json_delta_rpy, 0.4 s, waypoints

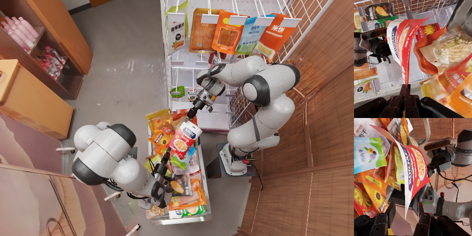R 197 -83 271, -67 62 -42, -31 27 91, 40. L 18 38 241, 91 -41 -12, -1 26 -96, 3. Camera -244 9 1275, 42 -3 -91, -5 -100 1

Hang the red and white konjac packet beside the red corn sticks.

{"right": {"position": {"x": 1.0, "y": -0.9, "z": 0.7}, "rotation": {"roll": -0.1, "pitch": -0.3, "yaw": -0.2}, "grip": 0.00}, "left": {"position": {"x": 0.0, "y": -0.3, "z": 0.1}, "grip": 0.00}}
